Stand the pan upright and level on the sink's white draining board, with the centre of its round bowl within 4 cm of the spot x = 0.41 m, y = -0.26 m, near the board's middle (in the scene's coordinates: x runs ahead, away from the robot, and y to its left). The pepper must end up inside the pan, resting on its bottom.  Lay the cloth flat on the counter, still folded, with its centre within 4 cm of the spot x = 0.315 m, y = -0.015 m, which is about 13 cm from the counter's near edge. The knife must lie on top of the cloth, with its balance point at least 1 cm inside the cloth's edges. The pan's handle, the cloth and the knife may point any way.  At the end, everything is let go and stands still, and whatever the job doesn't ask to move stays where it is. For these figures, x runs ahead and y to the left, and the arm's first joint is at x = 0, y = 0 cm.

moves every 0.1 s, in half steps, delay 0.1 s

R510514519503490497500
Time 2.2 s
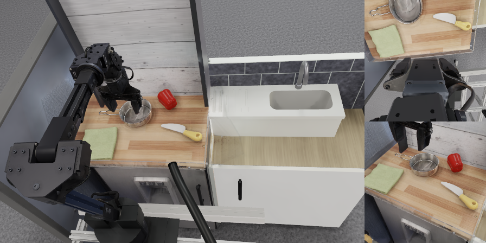C552 R450634366500600497403501524056

R522534537505478493500
R528542549500472494500
R537544553497472492500
R530536539498480495500
R528538539496480494500
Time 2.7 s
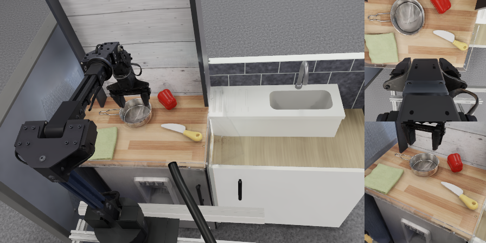C552 R454641377503600500400503505056

R532540549498474493500
R532538540498478495500
R530538538496478494500
R533540547498474493500
R529538541498480493500
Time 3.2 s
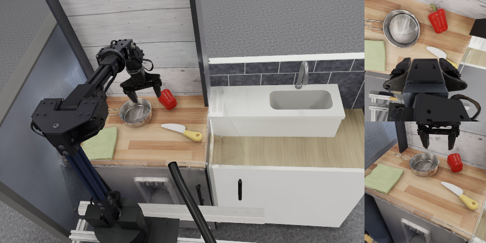C552 R459648389507600503402508484056

R529540537498480495500
R530542539500476496500
R529542535498478495500
R519530518498486495500
R515526510500490496500
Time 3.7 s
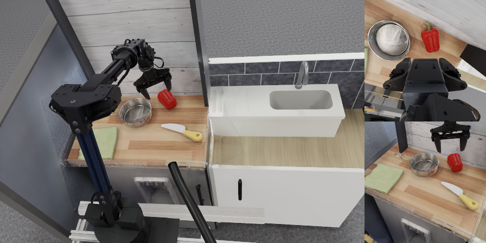C552 R464656398510599504406511469056

R515528512500486496500
R515530510497488497500
R515528506497490497500
R513524505499492497500
R513520505499492497500
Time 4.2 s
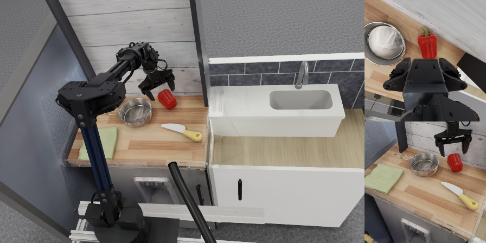C552 R465660401511599506409513461056

R513520505499492497500
R513520505500492496500
R512518502497492497500
R511514500497494497500
R507510498
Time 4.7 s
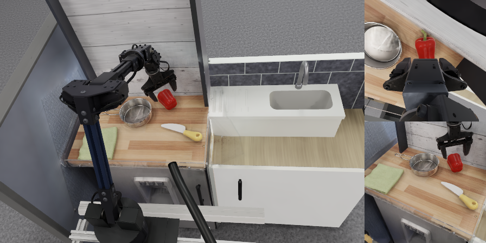C552 R466663403512599507411514457056

R508506497
R508508497
R508508497
R508508497
R505506498
R503504497
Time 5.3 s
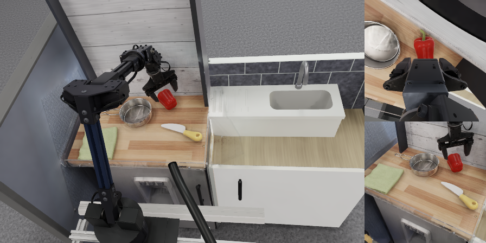C552 R467663403513599507411515457056

R503502497
hold
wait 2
R499506504
R499512508
R500522511
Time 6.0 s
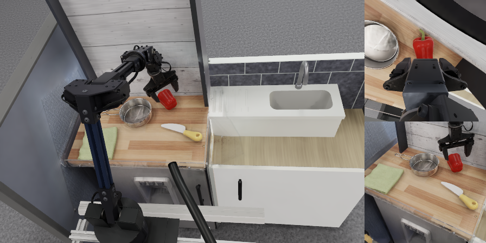C552 R467665403513599506411514456056

R502530511
R500538511
R498544506
R498538499
R498528499
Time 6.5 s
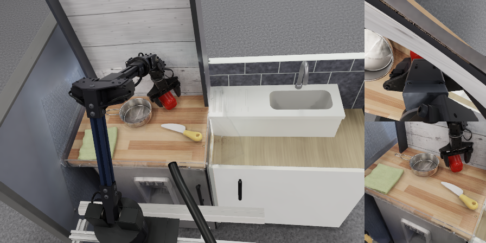C552 R468673405513599508412515455056

R500514500500502500460
R498506499499502502460
R497498501500500500460
R498500499500500500460
R498500499500502500461
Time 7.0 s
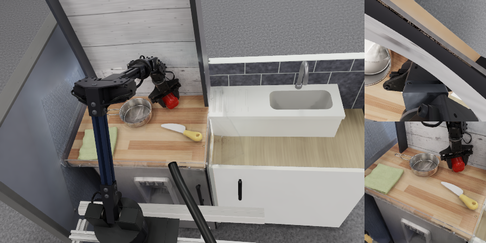C552 R468675406514599508412516455040

R497498501502502501461
R498476499
R497454501
R499430502
R497414501
R500438506
R500470506
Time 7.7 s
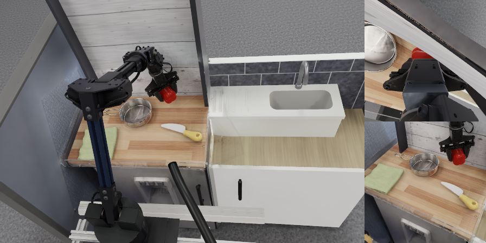C552 R468663405514599507411516456040

R500492500
R498496499
R498496499
hold
hold
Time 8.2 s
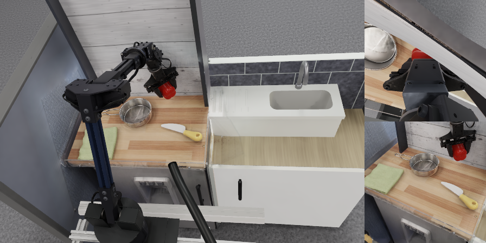C552 R468662404514599507411516456040

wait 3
R479498492497486503490
R460494487495472507490
R452494481495470507490
R444496478496468505490
R444504474493466506490
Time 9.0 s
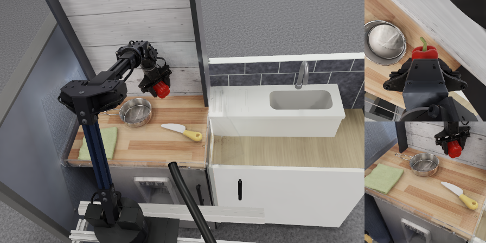C552 R461660403509599508421511440040

R445502476495466507490
R449506478494468504490
R449510478494468504490
R454524480494466504490
R463534484492468503490
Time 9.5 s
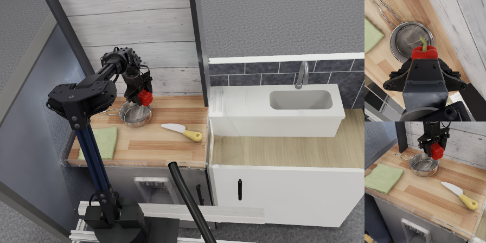C552 R449662398502600504442504419040

R479528488495480502490
R491530495497494501490
R496534494
R496536494
R496532494
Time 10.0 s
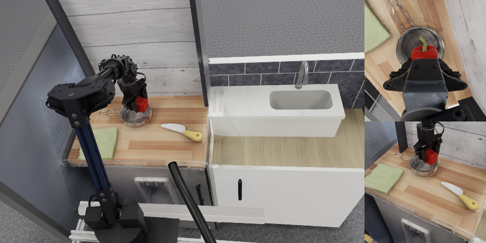C552 R447668398501600503448503415040

R496526494
R496524494
R498522495
R496522494
R498522495
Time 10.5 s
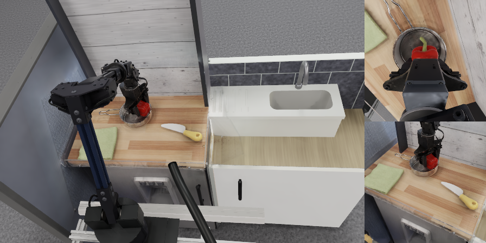C552 R447672398501600503448503415040

R496516494500498500514
R496512494498498499514
R498506495498498499512
R497506497
R498506495
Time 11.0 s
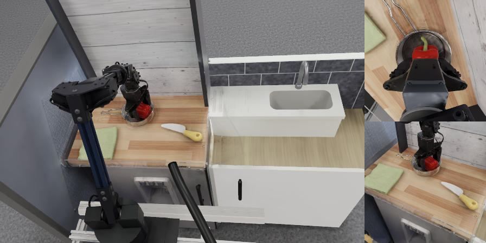C552 R447674398501600503448503414052

R498506495
R497504497
R499504497
hold
hold
hold
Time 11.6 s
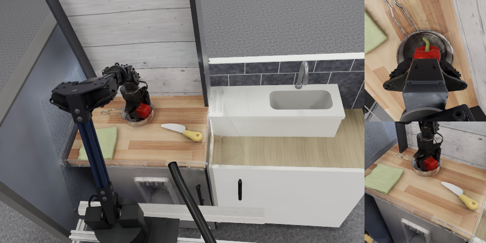C552 R446674397501600503449503414052

hold
R500474500
R500448500
R484440502499486502500
R470440510504472501500
R453458516504466500500
R444474517504466500500
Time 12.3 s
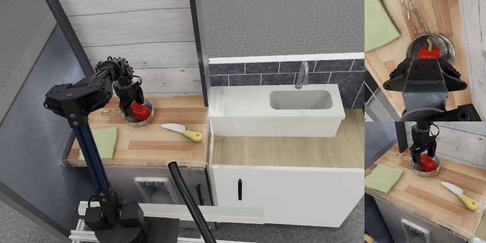C552 R441666396500600500463500407052

R463484512502478501500
R469492509502482501492
R466496510502480501492
R461498511500480500495
R474498507500486500500
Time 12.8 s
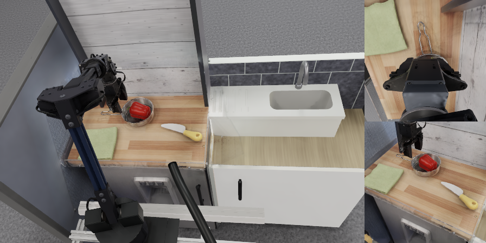C552 R431665398500600501482501402045

R487504506500490500500
R489508506500490500500
R488508508502490501500
R489506506502490501500
R488504508504490501500
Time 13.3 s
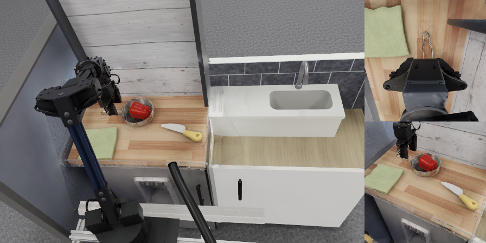C552 R428667398500600500492500400045

R488506508502492501500
R488506508502492501500
R493502508
R497496507
R499494508
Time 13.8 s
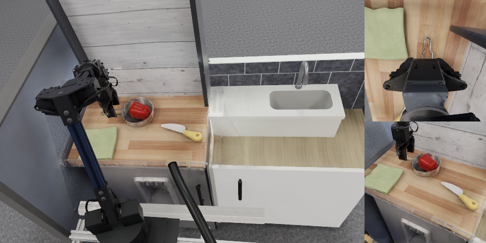C552 R427669398500600500497500400045

R499494508
R500496506
R500494506
R500496504
R499496502
hold
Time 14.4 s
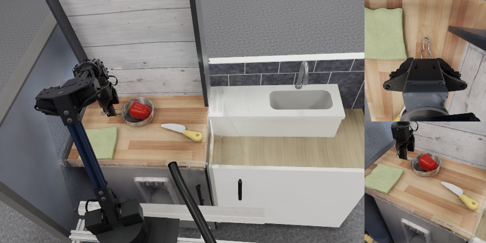C552 R426669399500600501497501400045

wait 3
R498514499
R496526499
R499532497
R498534495
R498526495
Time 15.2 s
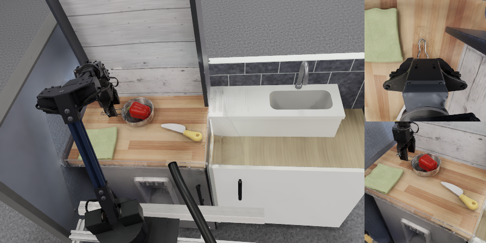C552 R426672401500600504497504400045

R498520495
R498512495498500499460
R498508493496500499460
R500506494498500499469
R502508494498500499479
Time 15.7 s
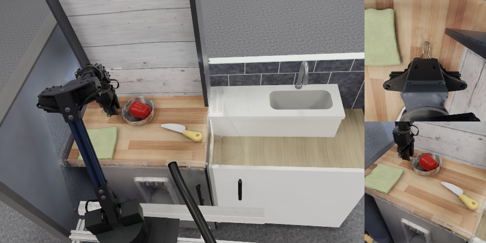C552 R426673401499600504497504400022

R500506494498500499479
R500506496498500499479
R500484496
R501462496
R500436496
R499412504
R500438506
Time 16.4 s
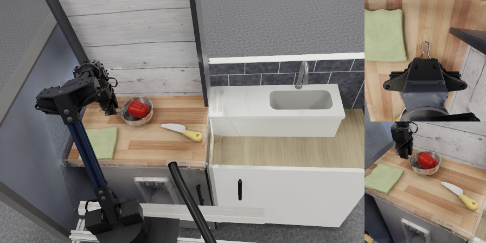C552 R426667398500600498498498400022

R498468510506500500490
R500488504
R500488506
R500488504
R502488505
R500490504
R501492503
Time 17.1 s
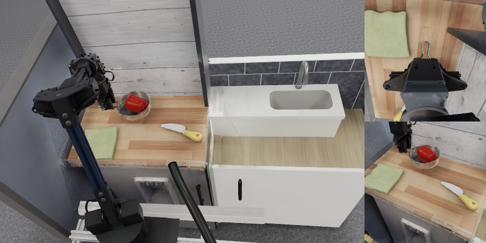C552 R426663399500600500498500400022

R499494502
hold
hold
hold
R519500479499496502490
R539500461500492500490
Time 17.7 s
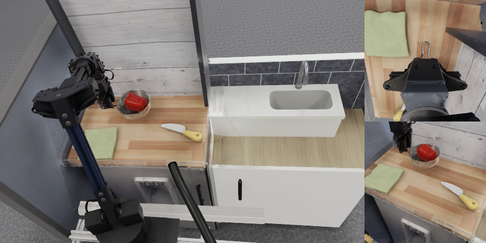C552 R426662399500600502499502400022

R553500452500490500490
R565504450498492499490
R560504457499494502490
R561502464500494500490
R568502464500492500490
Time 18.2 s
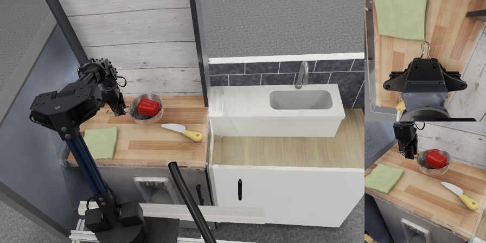C552 R440661387500600502511502401022

R570504463499492502490
R574504469500494500490
R575504473500494500490
R574504475500494500490
R577504478500494500490
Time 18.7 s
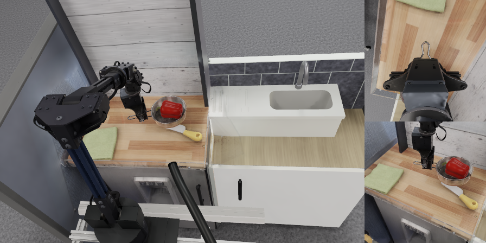C552 R455661382500600502520502402022

R578506481500494500490
R577506483500494500490
R577506483500494500490
R578508481497494501490
R577506483497494501490
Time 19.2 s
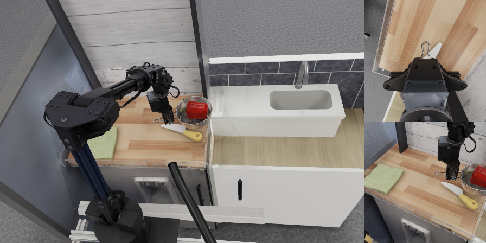C552 R473661377500600502529502404022

R580504488500492500490
R578506492500492500490
R578506492497494501490
R577506502497494501490
R577508513499492502490
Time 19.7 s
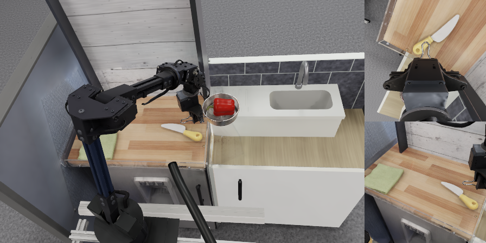C552 R492661378500600502539502408022

R573508517500492500490
R560512532500492500490
R552514548497490501490
R544516553497488501490
R532536538500490500490
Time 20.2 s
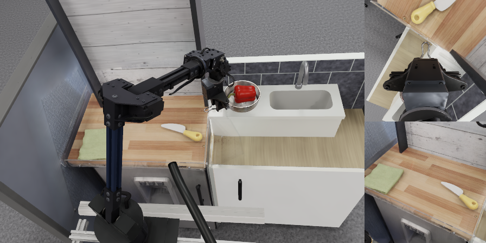C552 R505662387500600502546502411022

R519548522499492502490
R513544516499494502490
R511538515500494500490
R511532511
R510522513503496499490
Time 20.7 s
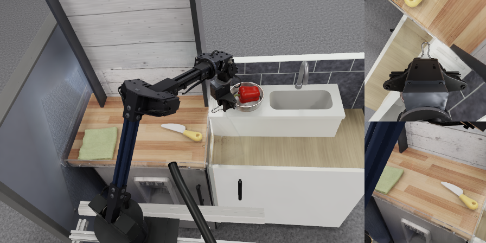C552 R507671391498600500550501414022

R509522505
R504520501
R504520500
R503522499
R503522497
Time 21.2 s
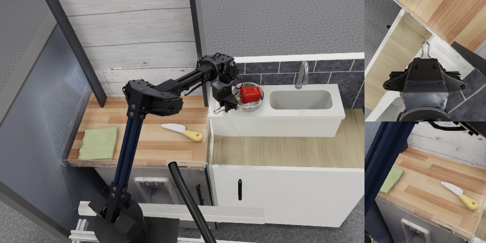C552 R509673392499600502551502414022

R501520496499500502518
R501514496499500502518
R500512496499500502515
R500512496
R501512496
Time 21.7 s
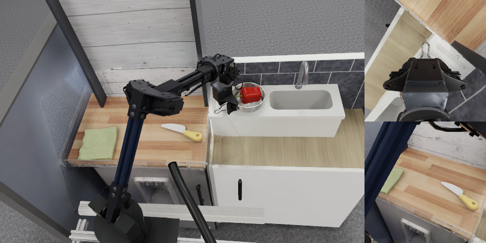C552 R509674393500600502551502414038

R500512496
R499508497
R501504498
hold
hold
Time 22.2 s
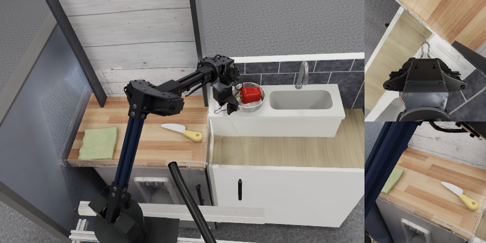C552 R509675393500600502552502415038

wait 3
R500474500
R500448500
R495446492498514499506
R495444490501528498506
R487458478503534499500
R481472465502536501500
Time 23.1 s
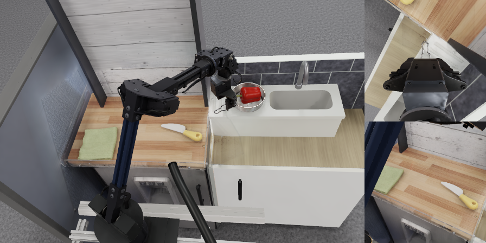C552 R508665391500600502539502408044

R478482457500536500500
R480488458501536498500
R478492457500536500500
R475494458500538500500
R471492463502538501500
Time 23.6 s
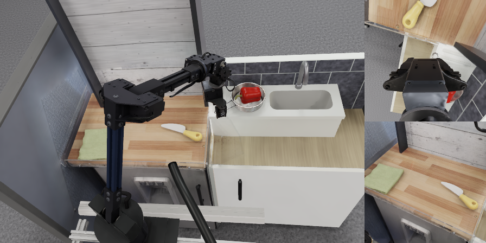C552 R502664381501600501508501400044

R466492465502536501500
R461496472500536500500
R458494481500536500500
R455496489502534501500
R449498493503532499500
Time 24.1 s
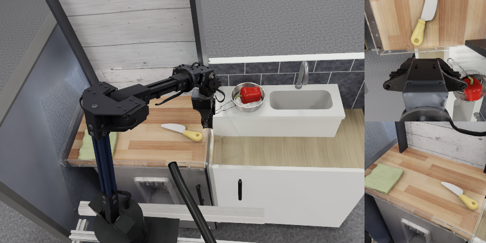C552 R494663375501600501474501404044

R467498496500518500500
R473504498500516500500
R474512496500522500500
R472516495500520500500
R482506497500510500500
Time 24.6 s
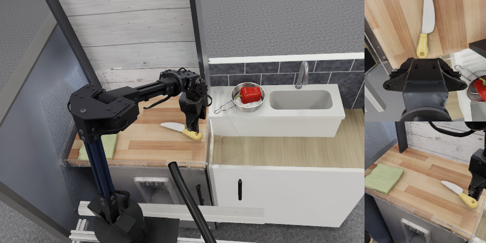C552 R488666374502600501455502410044

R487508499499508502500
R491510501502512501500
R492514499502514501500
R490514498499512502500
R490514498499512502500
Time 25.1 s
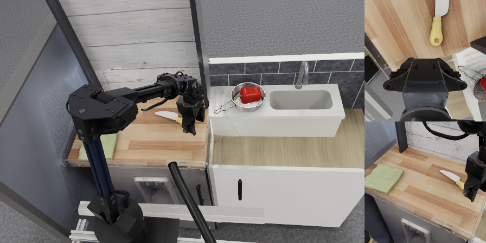C552 R487667374502600503448504415044

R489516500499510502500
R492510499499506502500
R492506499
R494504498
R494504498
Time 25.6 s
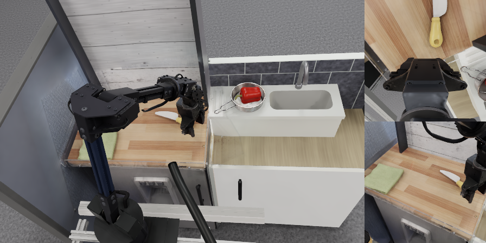C552 R486669374502600503444503417044

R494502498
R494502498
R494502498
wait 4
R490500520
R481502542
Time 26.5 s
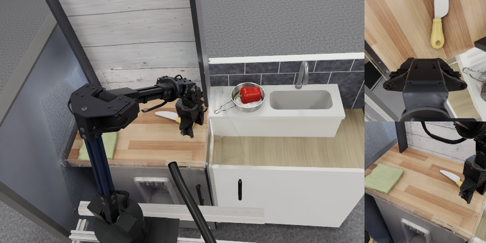C552 R484671375501600502442502418044

R473512558
R471516568
R480512546
R493518519
R502526505
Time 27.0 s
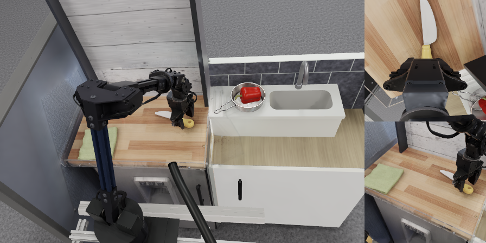C552 R479674384500600501443501418044

R501526503
R503520503
R504510501500500500460
R501502503500498500460
R503500503501500498471
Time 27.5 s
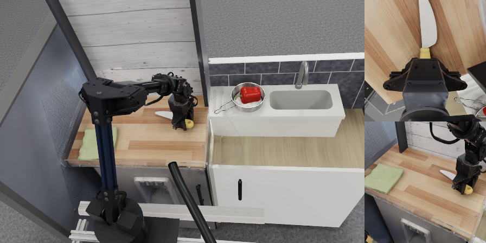C552 R479678385500600501443501418026

R503498503501500498475
R501500503500498500475
R502500501500498500475
R502482501
R503466499
